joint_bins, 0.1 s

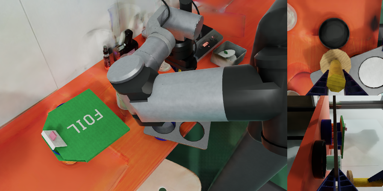R joints -11 -43 83 -60 151 72 -5, 172 -88 47, 43 90 0, -1 1 100, 5. L joints -69 32 -63 -105 67 77 96, 303 -60 144, 0 -35 -94, -100 0 0, 23. Camera 42 528 772, 38 -51 -77, -80 -59 0

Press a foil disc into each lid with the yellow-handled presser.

145 129 121 131 118 138 118 0 128 128 128 128 128 128 128 6
